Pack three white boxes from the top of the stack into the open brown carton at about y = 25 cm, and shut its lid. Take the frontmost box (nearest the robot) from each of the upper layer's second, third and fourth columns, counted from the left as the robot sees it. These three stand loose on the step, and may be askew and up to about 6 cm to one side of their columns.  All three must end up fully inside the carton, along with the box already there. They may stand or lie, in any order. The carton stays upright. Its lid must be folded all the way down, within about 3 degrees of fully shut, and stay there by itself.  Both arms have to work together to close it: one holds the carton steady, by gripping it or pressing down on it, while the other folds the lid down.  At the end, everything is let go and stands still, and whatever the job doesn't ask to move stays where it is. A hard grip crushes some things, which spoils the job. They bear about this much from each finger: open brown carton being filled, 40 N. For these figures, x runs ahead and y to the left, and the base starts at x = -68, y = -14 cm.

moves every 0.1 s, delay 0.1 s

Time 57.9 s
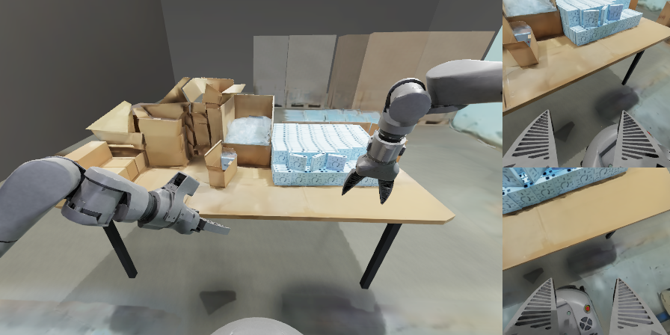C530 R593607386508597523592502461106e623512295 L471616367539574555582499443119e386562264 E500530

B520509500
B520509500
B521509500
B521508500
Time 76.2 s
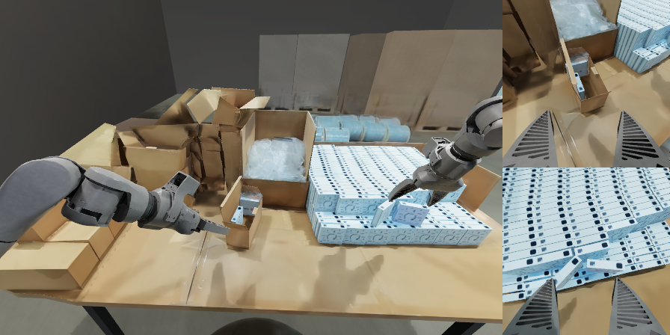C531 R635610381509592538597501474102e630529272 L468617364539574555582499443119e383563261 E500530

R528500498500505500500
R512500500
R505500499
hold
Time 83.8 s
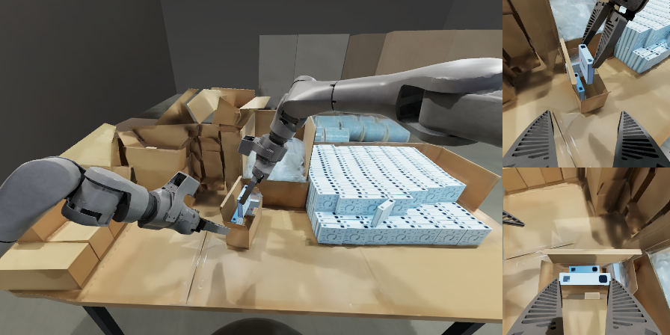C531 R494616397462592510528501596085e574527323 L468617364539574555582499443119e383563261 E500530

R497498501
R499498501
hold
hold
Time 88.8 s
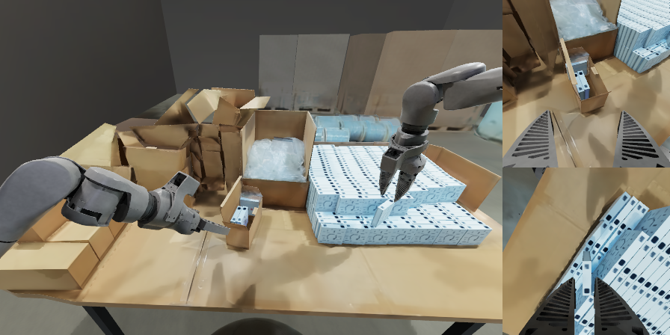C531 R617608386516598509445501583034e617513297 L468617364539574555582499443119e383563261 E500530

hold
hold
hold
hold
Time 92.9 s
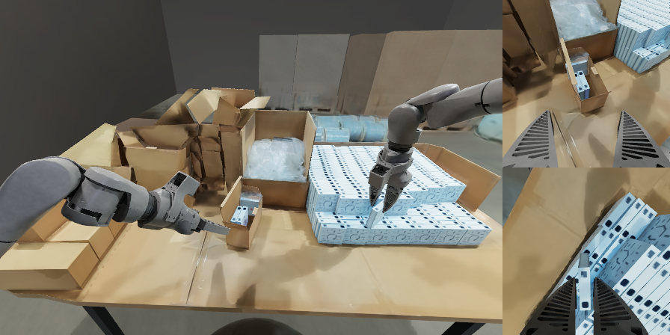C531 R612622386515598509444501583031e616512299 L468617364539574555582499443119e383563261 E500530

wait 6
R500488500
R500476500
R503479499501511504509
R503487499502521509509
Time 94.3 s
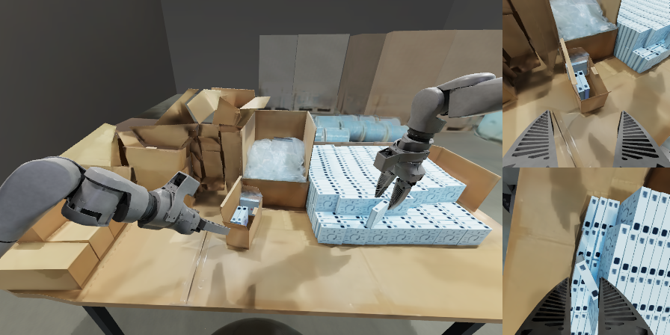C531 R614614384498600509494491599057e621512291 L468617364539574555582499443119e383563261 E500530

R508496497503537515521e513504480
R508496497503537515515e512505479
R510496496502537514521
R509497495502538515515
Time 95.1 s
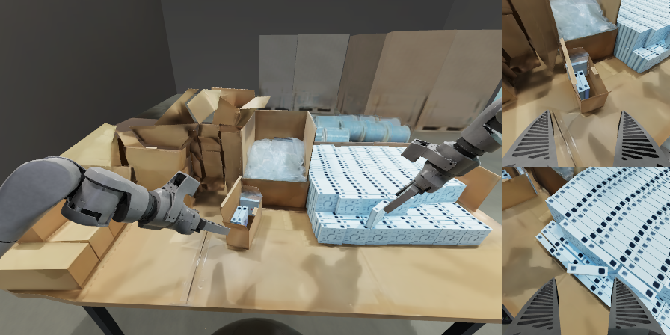C531 R618613381477593530579500561100e629519275 L468617364539574555582499443119e384563261 E500530

R502498500501506502500
R501498500
R500498501
R500498501
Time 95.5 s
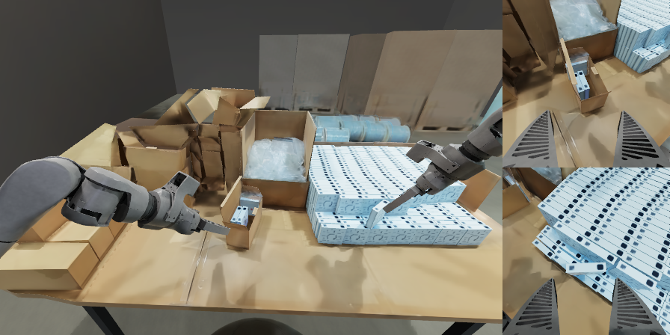C531 R618613381477592532583501556103e630520273 L468617364539574555582499443119e384563261 E500530

R500498501
R501498502
R501498501
hold
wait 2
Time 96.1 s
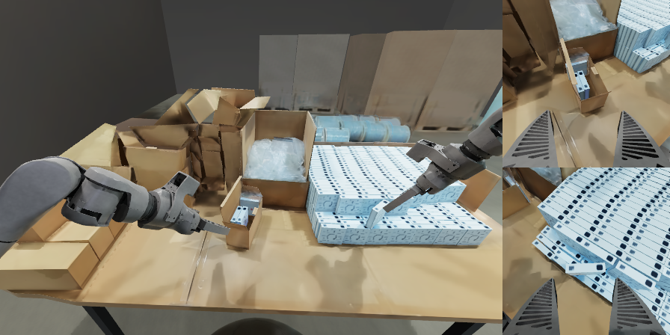C531 R618612381477592532583501557103e630521274 L468617364539574555582499443119e384563261 E500530

hold
R496509505500499500500
R492519509500497500500
R492523508
R494521506
R495519505
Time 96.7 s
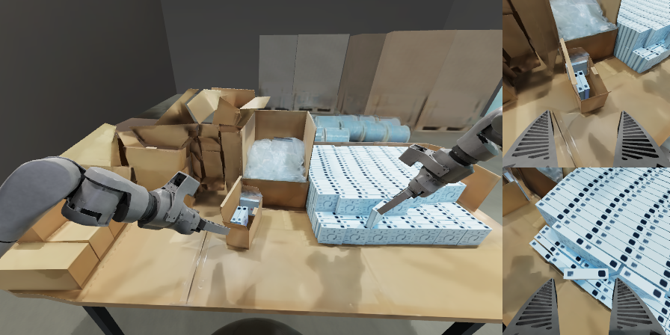C531 R616619384477592531581501559103e629521277 L468617364539574555582499443119e384563261 E500530

R495519505
R497512503
R499505500
R500501501500500501495
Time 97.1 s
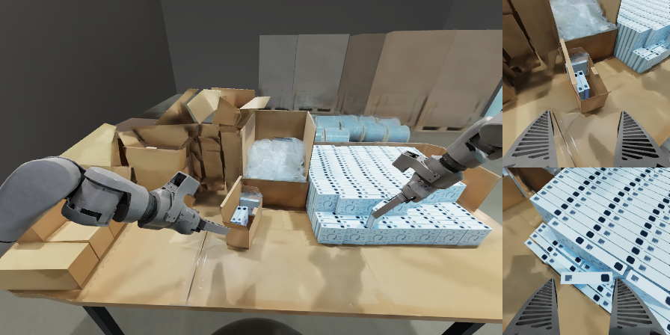C531 R615623386476592531581501559102e628522279 L468617364539574555582499443119e384563261 E500530

R500501501500500501495
R499501500500500500490
R498501500500500500490
R499500500500500500490
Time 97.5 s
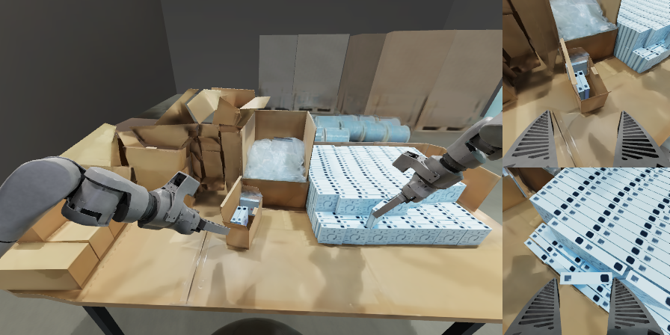C531 R614623386476592531581501559088e628523279 L468617364539574555582499443119e384563261 E500530

R500500500500500500490
R500500500500500500490
R500500500500500500495
R500500500500500500495
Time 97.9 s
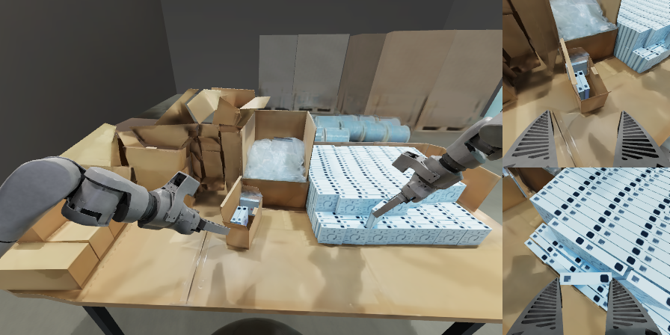C531 R614623386476592531581501559086e628522279 L468617364539574555582499443119e384563261 E500530

R500500500500500500495
R500500500500500500505
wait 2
R502488495
R504477490
R488474489499504500500
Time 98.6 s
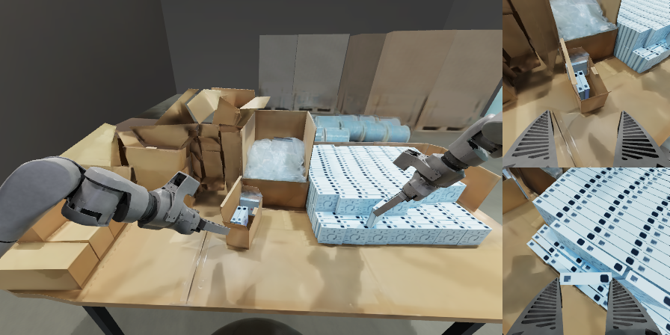C531 R615619384476592531581501559086e629521278 L468617364539574555582499443119e383563261 E500530

R471475490499509500500
R451484493499512500500
R440495495499514499500
R437503493498514498500
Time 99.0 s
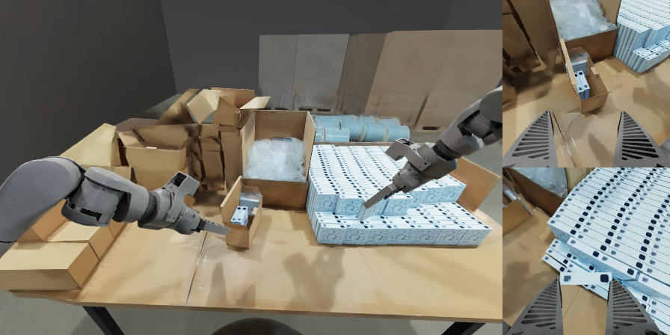C531 R594612383482592535591502542086e628518279 L468617364539574555582499443119e383563261 E500530

R434504493497515498500
R430503495497516498500
R427502499498517498500
R432502502499506498500
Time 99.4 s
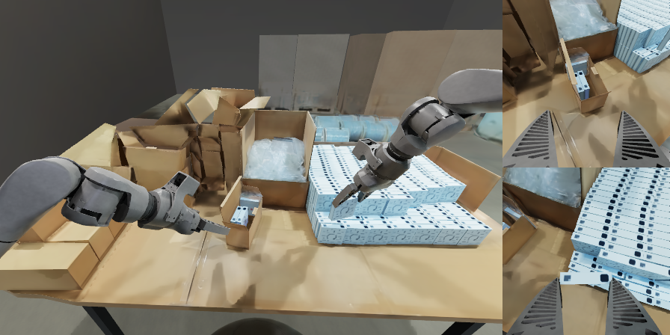C531 R571612382489593535597503522086e624516287 L468617364539574555582499443119e383563261 E500530

R441503504500494498500e478500532
R450503507501482500500e481506527
R458510503499475500500
R461507506500472500500
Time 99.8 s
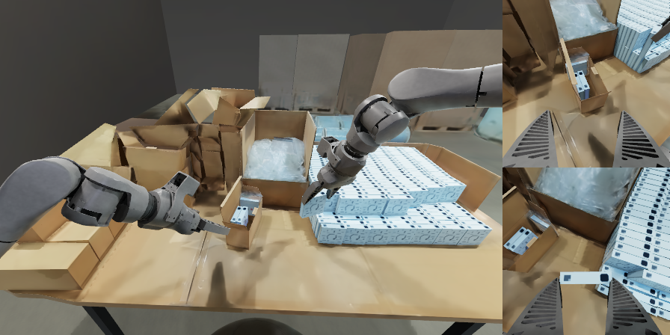C531 R547612386480592533588502547086e614514300 L468617364539574555582499443119e383563261 E500530

R459504509500472500500
R459505508500473500500
R459505509500473500500
R458505508500472500500e470509523
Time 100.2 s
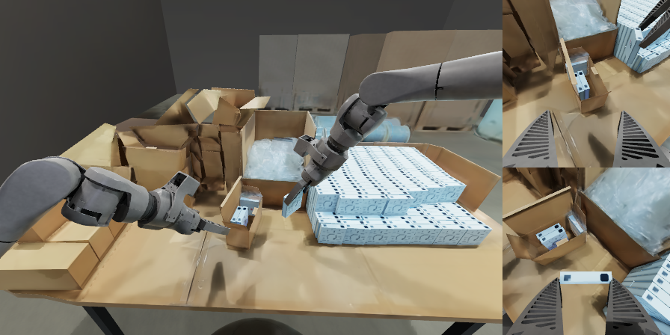C531 R533613390470592524566502575086e606515308 L468617364539574555582499443119e383563261 E500530

R456504509501472500500e468510522
R455508506500478500500
R452506507500483500500
R451507505500487500500
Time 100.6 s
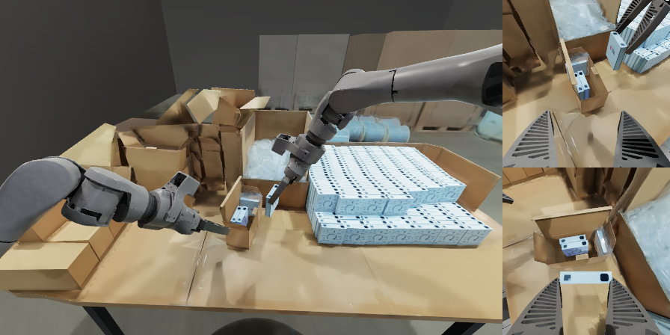C531 R513613394463592514537501593086e591518317 L468617364539574555582499443119e383563261 E500530

R450509504500490500500
R458508502500493500500
R466505501500494500500
R483503501500496499500e484510504
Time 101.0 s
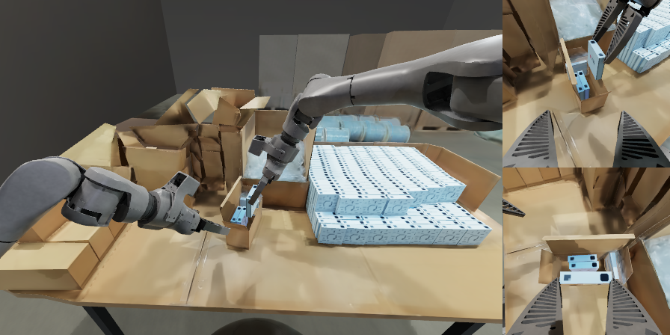C531 R499616396462592510529502596086e581520322 L468617364539574555582499443119e383563261 E500530

R493502500e494508502
R501504498
R501502500
hold
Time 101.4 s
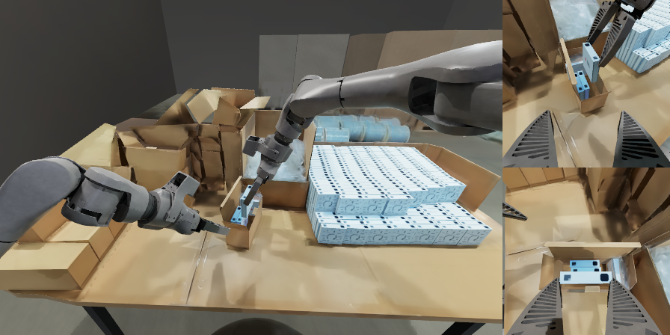C531 R497616396462592510528501596086e578522323 L468617364539574555582499443119e383563261 E500530

hold
hold
hold
R501511499
R502522498
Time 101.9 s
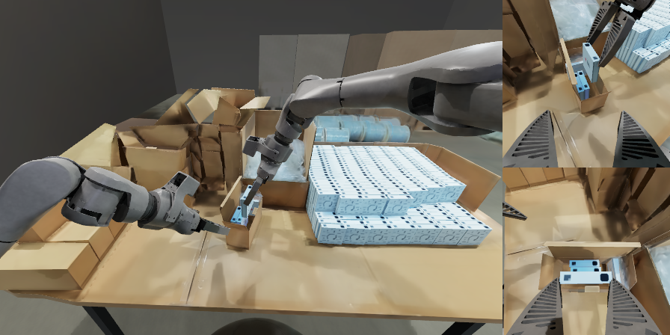C531 R497617396462592509528501596086e577524323 L468617364539574555582499443119e383563261 E500530

R501532499
R501538499
R502541499
R502540499
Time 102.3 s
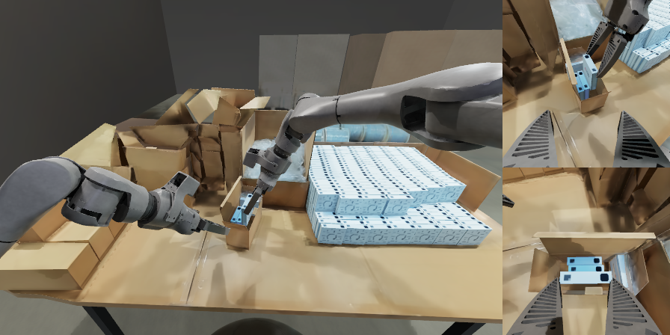C531 R497630396462592510528501596086e577530322 L468617364539574555582499443119e383563261 E500530

R501533499
R499528499
R499522500e495519498
R500520500e496517498
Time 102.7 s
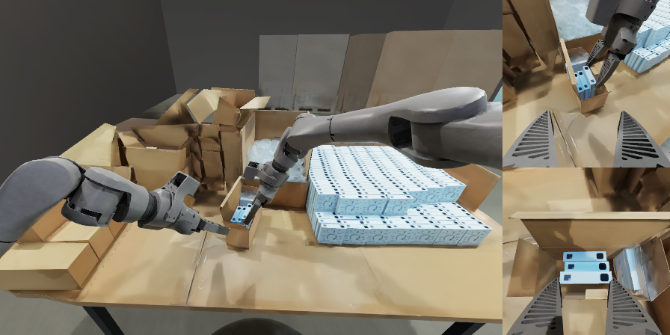C531 R497641396462592510527501596086e575537322 L468617364539574555582499443119e383563261 E500530

R500513498
R500505499
R501502499500500500519
R501502499500500500519
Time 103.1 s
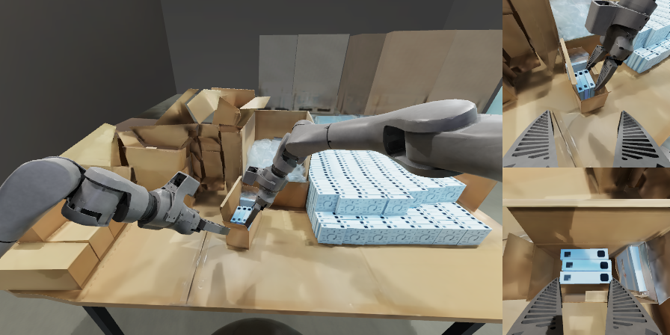C531 R497643395462592510528501596096e574540322 L468617364539574555582499443119e383563261 E500530

R501501500500500500512
hold
hold
hold
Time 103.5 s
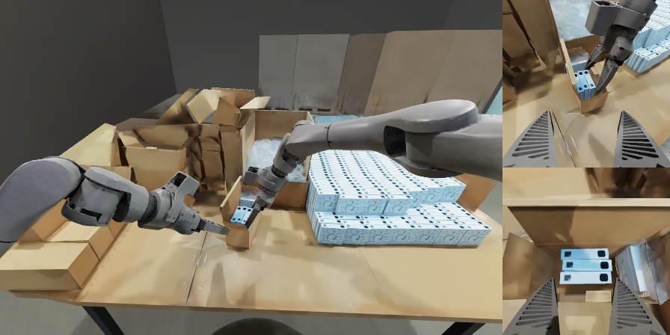C531 R497644395462592510528501596102e575539322 L468617364539574555582499443119e384565259 E500530

R504489499 L505509501504497499500
R506475499 L510519502507493497500
R507461500 L523535497511489493500e510525460
R505452499 L529546496514486492500e516530454
R493442502502501506495 L532551494514485490500
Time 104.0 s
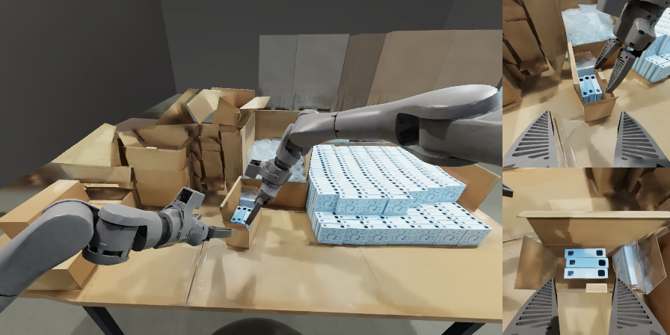C531 R498628394461592510528502596102e580532322 L476631367532558575591503459119e389575248 E500530

R492461503502501506495 L520531496508490493500
R491461504503502508494e517495495 L516532502510489493500
R473454505503502510494e508498498 L516532517510491496500
R464455508503503510494 L517535521504494496500
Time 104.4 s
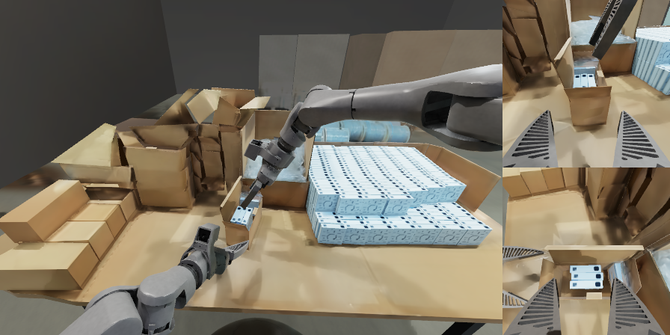C531 R492612397452587514529500596093e581528321 L483644367526548584595500470119e397585242 E500530

R453479509501501506494 L509517532503497498500
R448499511500500502494 L507511528
R455515507499499500494 L505507525
R467523503500499500494 L505506521
